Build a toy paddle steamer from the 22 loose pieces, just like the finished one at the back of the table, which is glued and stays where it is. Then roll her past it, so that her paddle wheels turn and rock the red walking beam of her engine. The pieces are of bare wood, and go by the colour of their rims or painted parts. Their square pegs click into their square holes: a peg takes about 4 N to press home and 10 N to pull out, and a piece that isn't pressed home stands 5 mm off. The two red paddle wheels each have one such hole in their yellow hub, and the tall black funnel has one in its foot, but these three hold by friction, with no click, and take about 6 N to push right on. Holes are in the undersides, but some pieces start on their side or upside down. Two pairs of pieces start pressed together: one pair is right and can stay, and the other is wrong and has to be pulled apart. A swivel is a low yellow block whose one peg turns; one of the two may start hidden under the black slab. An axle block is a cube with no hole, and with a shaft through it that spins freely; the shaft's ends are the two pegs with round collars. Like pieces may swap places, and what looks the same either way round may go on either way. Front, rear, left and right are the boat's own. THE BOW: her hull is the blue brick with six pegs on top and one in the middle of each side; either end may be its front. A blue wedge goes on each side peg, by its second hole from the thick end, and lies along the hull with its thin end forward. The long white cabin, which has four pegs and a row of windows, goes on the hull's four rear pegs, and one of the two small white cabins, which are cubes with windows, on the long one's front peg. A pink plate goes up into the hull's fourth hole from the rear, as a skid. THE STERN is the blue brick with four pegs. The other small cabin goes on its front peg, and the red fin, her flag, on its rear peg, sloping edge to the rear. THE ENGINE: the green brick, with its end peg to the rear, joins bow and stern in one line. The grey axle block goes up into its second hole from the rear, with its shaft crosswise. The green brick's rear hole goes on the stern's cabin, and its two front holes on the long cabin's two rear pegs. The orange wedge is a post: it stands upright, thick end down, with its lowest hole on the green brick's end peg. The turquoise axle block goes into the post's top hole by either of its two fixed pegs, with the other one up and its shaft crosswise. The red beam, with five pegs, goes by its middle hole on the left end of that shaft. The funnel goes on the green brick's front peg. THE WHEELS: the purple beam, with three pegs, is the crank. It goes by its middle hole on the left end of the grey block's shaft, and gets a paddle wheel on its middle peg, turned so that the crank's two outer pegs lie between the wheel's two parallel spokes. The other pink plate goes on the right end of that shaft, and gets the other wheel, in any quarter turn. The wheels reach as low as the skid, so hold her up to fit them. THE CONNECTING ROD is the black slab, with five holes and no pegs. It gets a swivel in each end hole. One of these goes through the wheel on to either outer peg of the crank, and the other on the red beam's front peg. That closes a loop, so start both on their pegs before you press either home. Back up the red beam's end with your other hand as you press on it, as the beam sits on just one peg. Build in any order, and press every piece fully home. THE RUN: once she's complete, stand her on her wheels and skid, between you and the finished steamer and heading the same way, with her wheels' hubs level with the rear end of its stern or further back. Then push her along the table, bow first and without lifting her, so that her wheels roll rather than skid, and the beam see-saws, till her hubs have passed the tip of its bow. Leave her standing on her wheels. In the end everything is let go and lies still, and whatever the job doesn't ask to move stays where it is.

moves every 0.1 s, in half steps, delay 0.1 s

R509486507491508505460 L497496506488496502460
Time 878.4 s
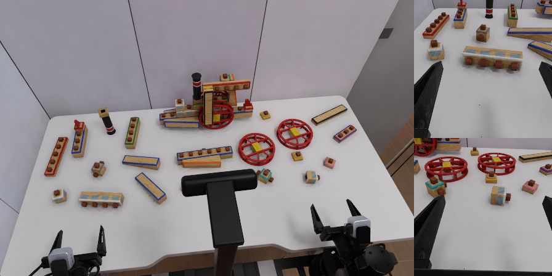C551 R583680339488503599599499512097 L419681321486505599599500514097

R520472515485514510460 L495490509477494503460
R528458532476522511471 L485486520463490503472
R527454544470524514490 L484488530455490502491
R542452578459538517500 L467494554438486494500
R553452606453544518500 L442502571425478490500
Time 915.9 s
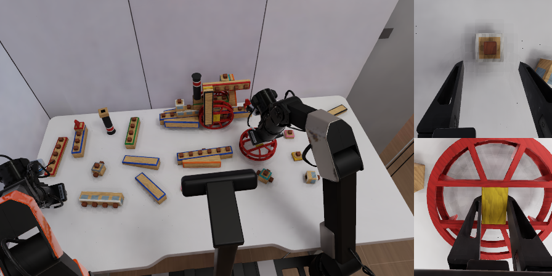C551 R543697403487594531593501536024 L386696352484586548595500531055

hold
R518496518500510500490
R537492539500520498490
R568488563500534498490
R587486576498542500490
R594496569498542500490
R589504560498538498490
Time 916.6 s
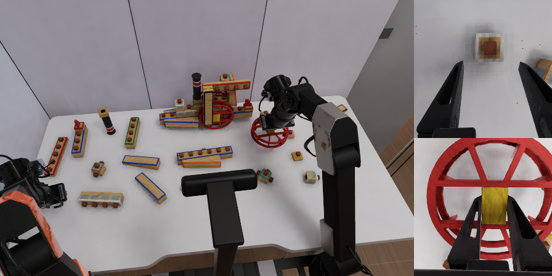C551 R556691414493593535599501514024 L386696352484586548595500531055

R554524531496522497490
R522538515498508500490
R504532499
R503516496
R500504500
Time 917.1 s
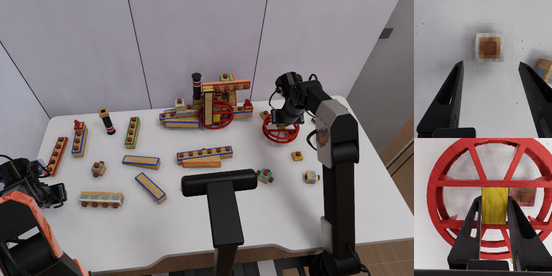C551 R566695420499594534600501502024 L386696352484586548595500531055

hold
hold
R522506501
R544510502
R557512499
R550510501
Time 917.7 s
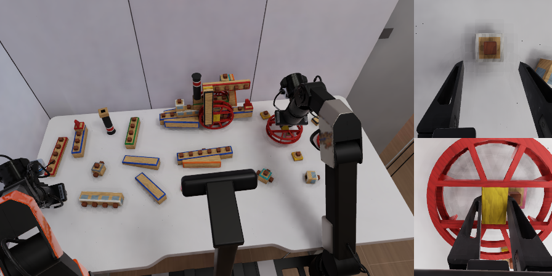C551 R571697420499594534600501501024 L386696352484586548595500531055

R526508499
R508510499
R498508498
R498504498
hold
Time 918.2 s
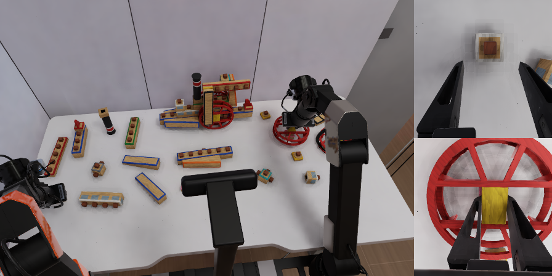C551 R576699421499594534600501500024 L386696352484586548595500531055

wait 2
R498502500
R498506498
R498508498
R498508498
R500506500
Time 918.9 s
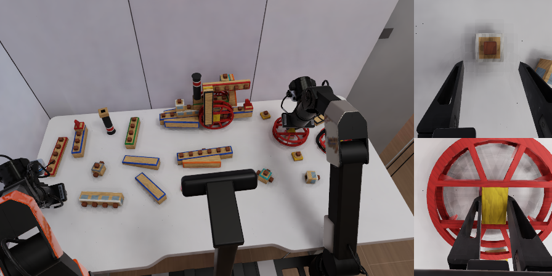C551 R576700420499594534600501500024 L386696352484586548595500531055

R500508500
R500506500
hold
hold
hold
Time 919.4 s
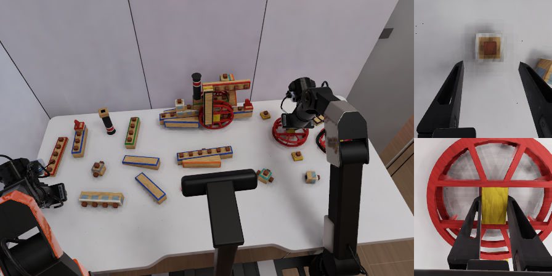C551 R576701420499594535600501501024 L386696352484586548595500531055

R500498498
R500494498
R500498498
R500502500
R500504500
R500504500
R500508500
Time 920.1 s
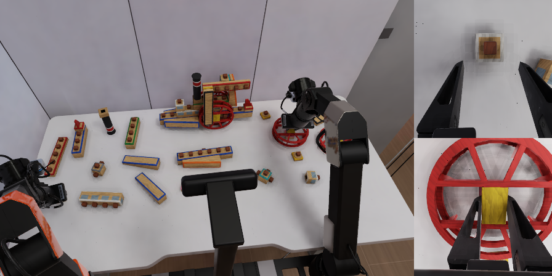C551 R576701420499594535600501501024 L386696352484586548595500531055

R500510500
R500522498496500497490
R501532494494500497490
R501528496
R501520494
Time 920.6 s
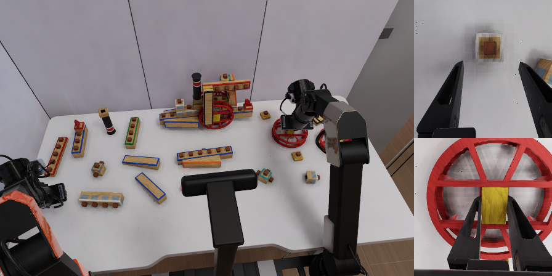C551 R576703421499593536600500501024 L386696352484586548595500531055

R501516492
R501516492
R501516492
R501516492
R501514492
R501514494
R501514492
R501514492
R501514492
R501514492
R501514494
R500502500500502500521
R501488506504502501521
R501488506504502501517
R501480510506502501500
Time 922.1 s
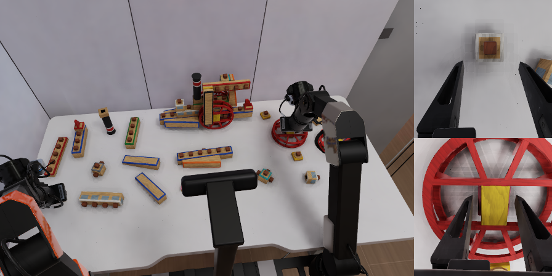C551 R576705420500594534600500501043 L386696352484586548595500531055

R501482510506502501500
R501482510506502501500
R500454498506500501500
R502428486
R473434521522486505500
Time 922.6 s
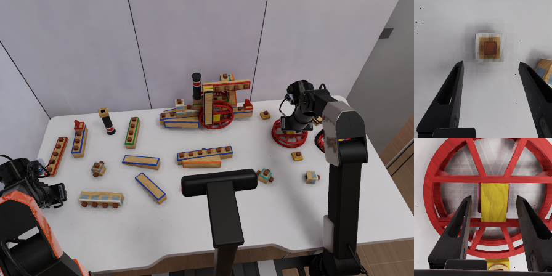C551 R576703419500595532600500500044 L386696352484586548595500531055

R444446559539472507500
R421472582547464508500
R414496584547462508500
R441514567531476506500
R468526546514490502500
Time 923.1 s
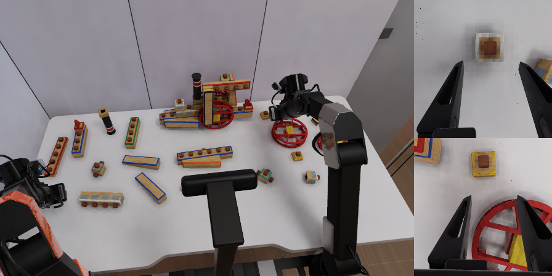C551 R561694434484579559597501525044 L386696352484586548595500531055

R489518525506496501500
R494504513
R497492506
R497486504
R497486504
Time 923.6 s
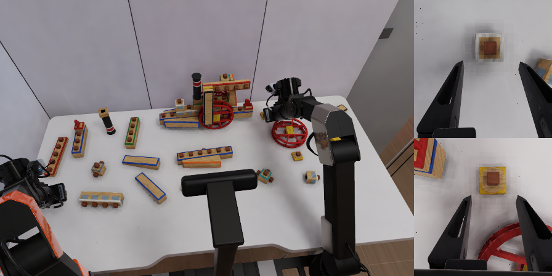C551 R559700438482578560596501528044 L386696352484586548595500531055

R497488504
R497488504
R500490502
R500494500
hold
hold
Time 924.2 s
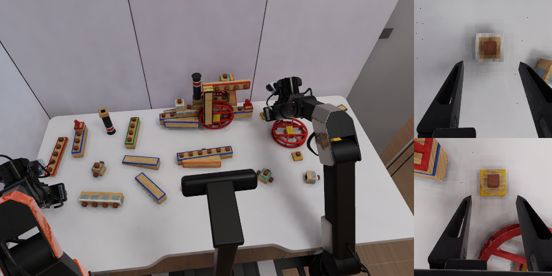C551 R558698438481577561596501528044 L386696352484586548595500531055

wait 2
R499510510500500500510
R496518518500498500510
R495522522500496500506
R498532518
R498532518
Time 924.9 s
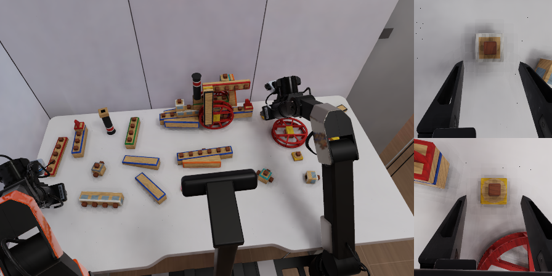C551 R557699441480576562595501530054 L386696352484586548595500531055

R495532520
R495530520
R498528516
R499520510
R499512504
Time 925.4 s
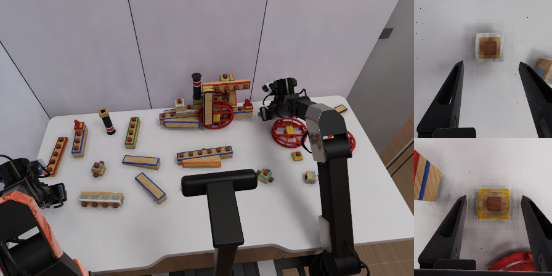C551 R556705445480576561595501530054 L386696352484586548595500531055

R500506502
hold
hold
R500508500
R500512500498500498500
R500510498
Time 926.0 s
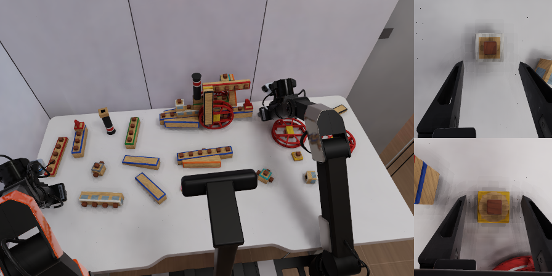C551 R556705445480576562595501530054 L386696352484586548595500531055

R498508498
R500504498
R500504498
R502504498
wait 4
R500500498500502500460
R500500500500502500460
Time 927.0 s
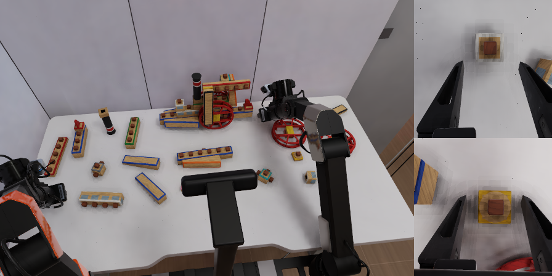C551 R556707445481577561595500530047 L386696352484586548595500531055

R498498500500500502460
R498498500500500502470
R500498500500500500470
R500500500500500500470
R500478500
R498456502502500500490
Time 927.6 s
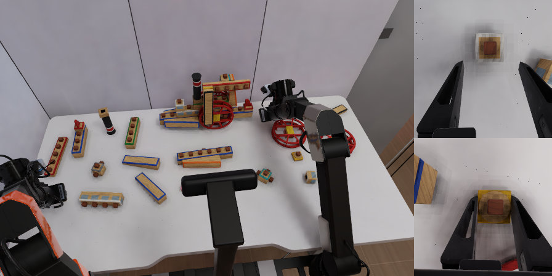C551 R556707445481577560595500530031 L386696352484586548595500531055

R497450506
R497452504
R500470502
R500486502
R500496502
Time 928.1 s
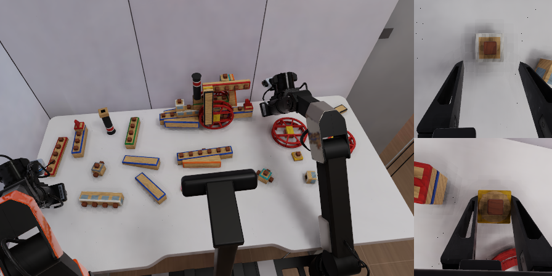C551 R556699445481577561595500530031 L386696352484586548595500531055

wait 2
R487496478496506501490
R474496454492514501490
R455486415490520501490
R448476390490524501490
R454466375492526501490
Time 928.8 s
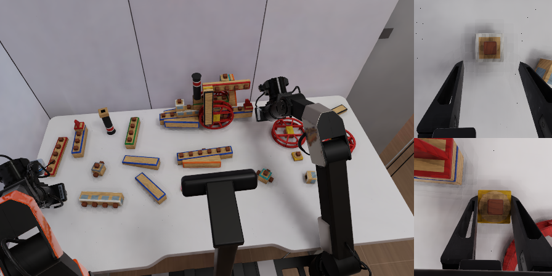C551 R551700434488581557599502516031 L386696352484586548595500531055

R465462368496530499490
R469476383503542496490
R463488398509552495490
R455512444513544496490
R454536478513534494490
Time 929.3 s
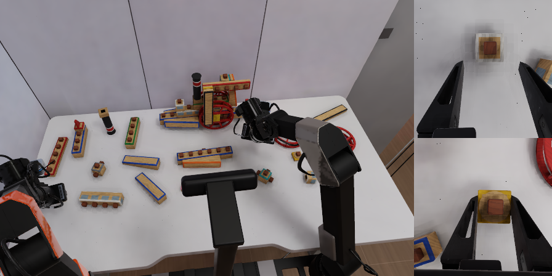C551 R542695408512580559597503477031 L386696352484586548595500531055

R476554499507520495490
R488562498499504496490
R500540498
R502518498
R502504502
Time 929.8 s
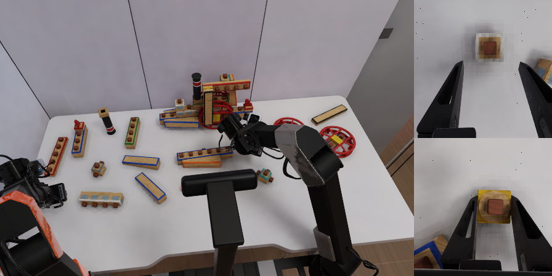C551 R537704406521577560594501465031 L386696352484586548595500531055

hold
hold
R502510502
R502520502
R502516500
R504510501
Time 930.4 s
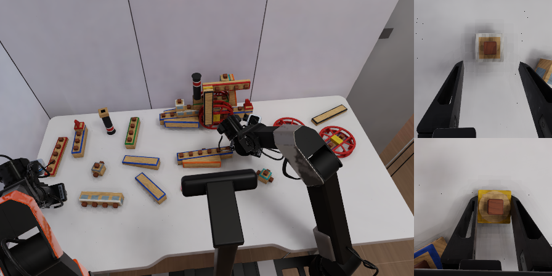C551 R537706407521577560594502465031 L386696352484586548595500531055

R502504500
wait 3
R502502500500500498522
R502500500500500498522
R500500500500500500518
hold
